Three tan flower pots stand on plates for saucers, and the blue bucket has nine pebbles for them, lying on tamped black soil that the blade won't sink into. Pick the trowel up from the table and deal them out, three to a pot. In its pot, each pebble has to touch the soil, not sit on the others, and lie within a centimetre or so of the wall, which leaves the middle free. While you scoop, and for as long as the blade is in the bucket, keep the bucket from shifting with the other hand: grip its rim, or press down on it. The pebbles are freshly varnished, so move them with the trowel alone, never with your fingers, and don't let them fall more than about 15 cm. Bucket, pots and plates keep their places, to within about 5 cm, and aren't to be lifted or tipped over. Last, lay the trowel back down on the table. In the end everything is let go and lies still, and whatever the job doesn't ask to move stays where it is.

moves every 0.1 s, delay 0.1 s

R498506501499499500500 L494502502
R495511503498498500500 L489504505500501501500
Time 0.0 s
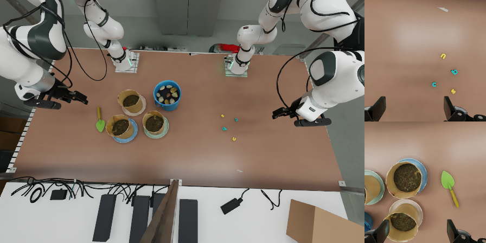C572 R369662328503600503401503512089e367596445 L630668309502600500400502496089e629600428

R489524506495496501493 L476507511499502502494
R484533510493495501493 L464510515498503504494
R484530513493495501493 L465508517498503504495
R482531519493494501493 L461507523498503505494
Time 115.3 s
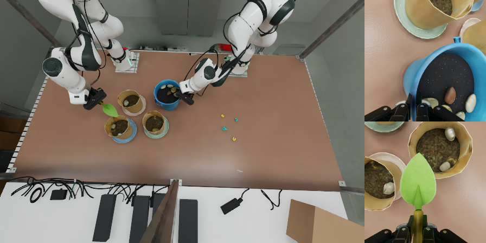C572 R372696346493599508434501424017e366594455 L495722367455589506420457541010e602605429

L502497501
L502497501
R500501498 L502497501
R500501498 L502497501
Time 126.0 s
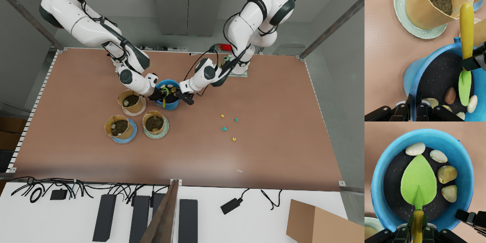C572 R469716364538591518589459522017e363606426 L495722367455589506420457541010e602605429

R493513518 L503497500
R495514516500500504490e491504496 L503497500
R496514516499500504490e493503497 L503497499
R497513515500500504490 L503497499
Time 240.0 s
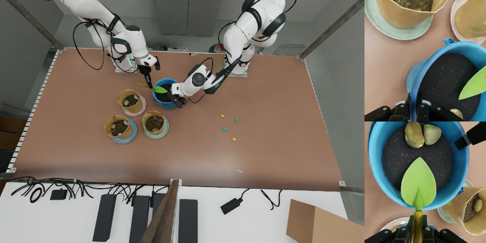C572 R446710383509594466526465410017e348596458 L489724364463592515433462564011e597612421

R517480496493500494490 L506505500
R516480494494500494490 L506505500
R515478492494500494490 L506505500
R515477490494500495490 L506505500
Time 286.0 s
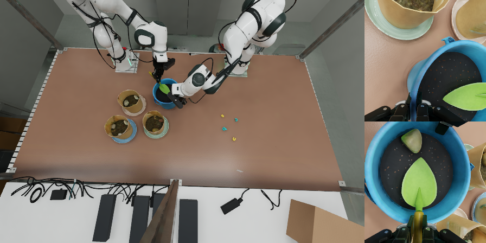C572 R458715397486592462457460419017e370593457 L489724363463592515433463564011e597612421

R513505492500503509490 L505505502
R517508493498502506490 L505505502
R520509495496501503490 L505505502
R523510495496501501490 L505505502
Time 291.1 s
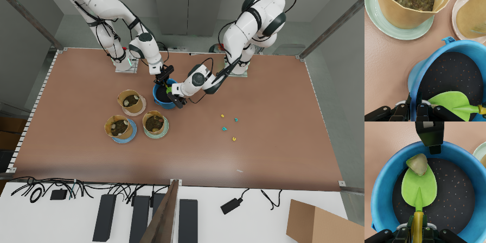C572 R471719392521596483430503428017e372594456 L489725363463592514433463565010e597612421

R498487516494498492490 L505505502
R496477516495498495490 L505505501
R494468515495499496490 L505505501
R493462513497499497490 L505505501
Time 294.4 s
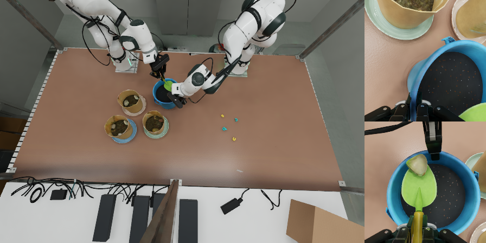C572 R467707397526593475432500427017e353595456 L489724364463592514433463565011e597612421

L505505501
L505505501
L505505501
L504504501501501499514
L503503501501500499507
L502502501501500500525
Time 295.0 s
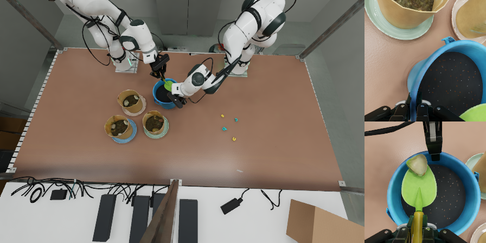C572 R468707397527593475432500427017e353595456 L489725364464592514433463565015e597612421

L501500499500500500517
R500499500500502499490 L501497497500500501520
R499497500500504499490 L501495496499500501507
R499494498500509500490 L501489495
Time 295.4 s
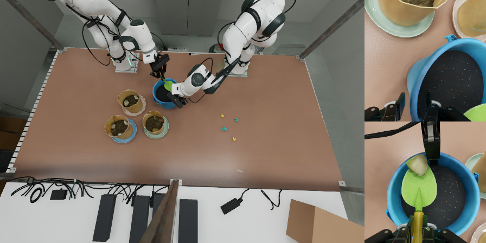C572 R468707397527593475431500427017e353595456 L489726365464592515433463564037e597613421

R498491497499513500490 L502484494
R497489493498519501490 L507471491
R496487489497523502490 L511460488499500500500
R496489485497523503490 L520450484499499499500
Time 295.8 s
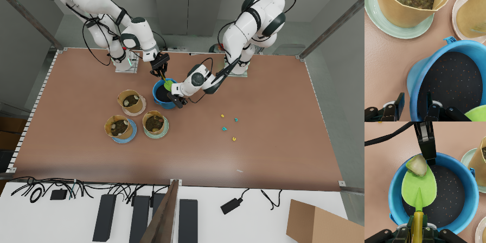C572 R469705398525593472422502438017e354594457 L489724364464592515433463564038e597612421

R497491483497522503490 L527445482499498498500
R498494483497519503490 L529449483499498497500
R499496482497518503490 L535454483499498497500
R499497482497518503490e518498498 L538459484498497496500
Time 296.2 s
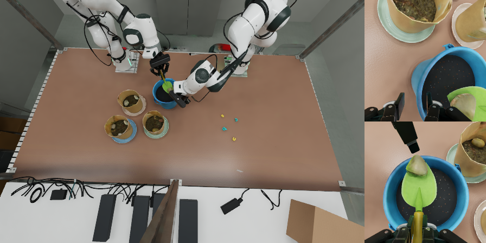C572 R469703395518593466410501456017e357593459 L494712359465593514431464563038e600609424

R499497481497517503490e518499497 L541462484498497496500
R500496481497517503490 L546466486498497496500
R501496481498518503490 L552470489498497495500
R501496481498518503490 L555473491498497495500
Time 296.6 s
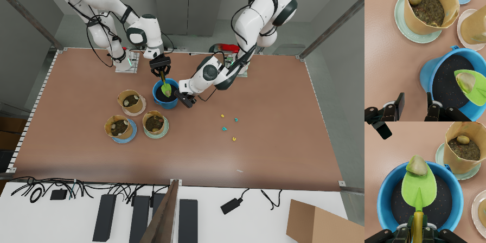C572 R469703392511592463404500472017e362593459 L503704354467594512427466560038e605605427

R502496480498518503490 L559477494498498495500
R503497480499518503490 L560479497497498495500
R503497481499518503490 L561480499497499495500
R502497486500514503490 L548484501497501497500
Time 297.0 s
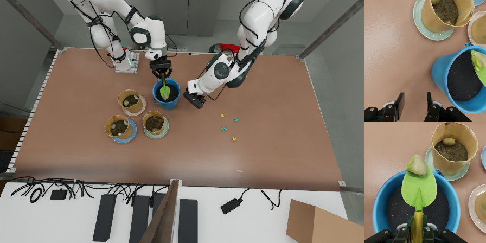C572 R470702386503591459401499489017e369593460 L516699350470595510423469556038e609601432

R502497487501514503490 L549484502497501497500
R502497486501515502490 L550484501497501497500
R502497484501517502490 L556483501498501496500
R501497486501513502490 L546484501498502497500
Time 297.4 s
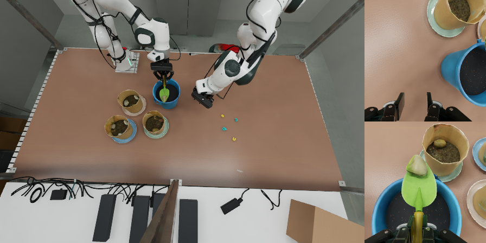C572 R471702382497591458400498503017e376593460 L527697349472596508420472553038e613598436

R501498484501514503490 L548483501498502497500
R500498481501515503490 L550483501497502497500
R500498478501518503490 L555483501497502497500
R499497480501514502490 L546484502497502497500
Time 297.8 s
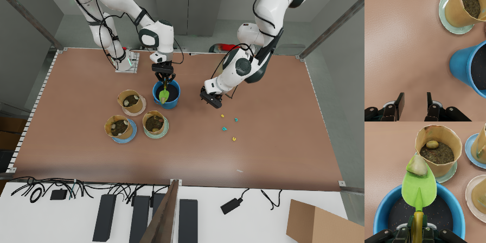C572 R473703379491591459401497516017e382594460 L539694347474596507418474551038e616596440

R499498476501516502490 L548483502498502497500
R499499472501519502490 L549483502498502496500
R498498474501518503490 L543485502498502497500
R499498467501520503490 L538486503498502497500
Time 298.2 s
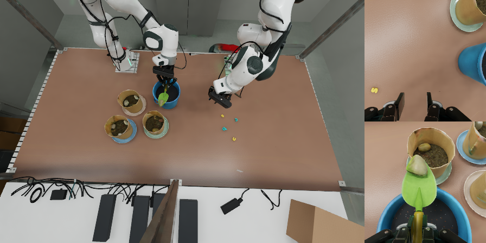C572 R474703374484590460405497530017e391596460 L550691346477597506416477549038e619595444

R500498463501523503490 L533487504498503498500
R500499457501526503490e557527498 L525489505498504498500
R500498452501527503490e561533495 L519491505498504499500
R500501449500528504490 L514492505498504499500
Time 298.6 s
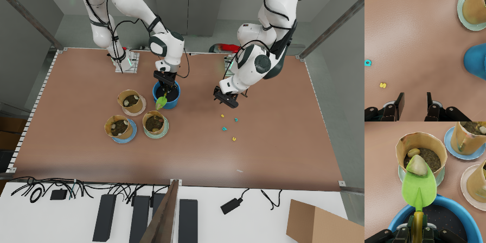C572 R474705365476591466414496551017e402601458 L556690345478597506415478548038e620594446

R501503449500527504490 L512492506498504499500
R501508450500526504490 L512492505498504499500
R499511452501523504490 L512492505498504499500
R497510458501520503490 L511492505498504499500
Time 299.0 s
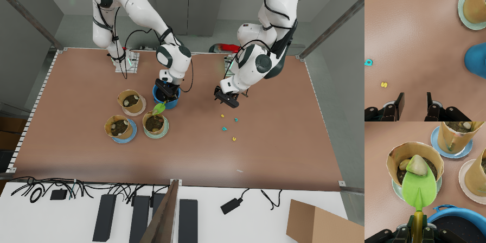C572 R474708351465590473430494571017e418612454 L557690345478597506415478549038e620594447

R497507466501517502490 L508494504
R498503473502514501490 L504497503
R498498480502511500490
R499494484502509499490 L498502500
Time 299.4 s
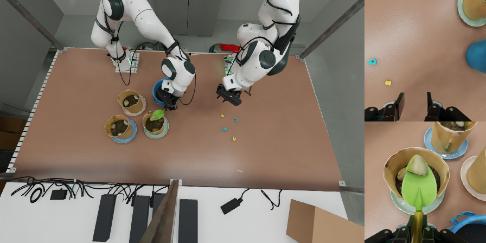C572 R473715341459588478442493581017e427624447 L560687347479598504417480552038e621593450

R498492487502508499490 L497502498
R498490490502507499490 L498502497
R497490490503507499490 L498501497
R497491490503506499490 L498501496
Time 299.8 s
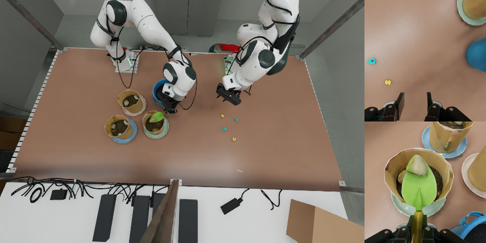C572 R473717338457588481447493585017e429629443 L560687347479598505417480552038e621593450

R496491489502506499490e503513488 L498501496
R497491490502506499490 L498501497
R497489493502505499490 L498501497
R497486494501503499490 L498501497
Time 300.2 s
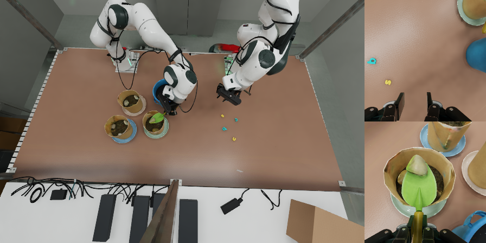C572 R473719336456588483451492587017e430632441 L560687347479598505417480552038e621593450

R496484496501503499490 L498501497
R495483497501502499490 L498501497
R495483497502502499490 L498501497
R496485497 L498500497
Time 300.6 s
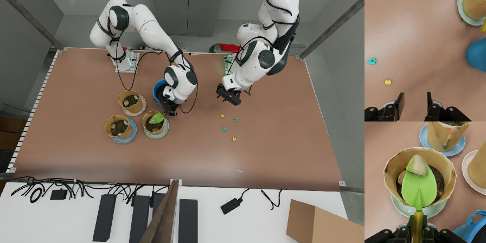C572 R473718335456588484452492587017e430633440 L560688347480598505417480552038e621593450

R497490498 L498500497
R499495499 L498499497
L499500499
hold
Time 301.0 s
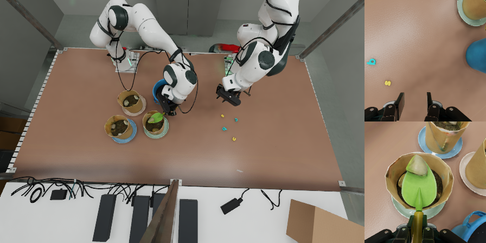C572 R472715335457589485453492588017e430633439 L560688347479598505417480552038e621593449

R499502500
hold
hold
hold
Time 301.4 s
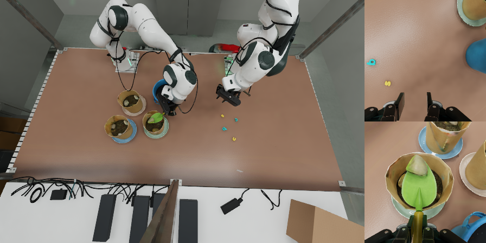C572 R472715335456589486452491588017e430633439 L560688346479598505417480552038e621594449

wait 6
R498501499500500498490
R496503498501500496490
R491506495504500492490
R485509494506500488490
R479510493508501483490
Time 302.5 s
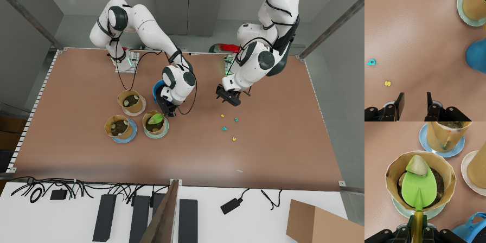C572 R471717333459590487452491587017e429632438 L560688346479598505417480552038e621594449

R475509494508501478490
R476506498508502475490
R478504503507503473490
R483502508505505474490
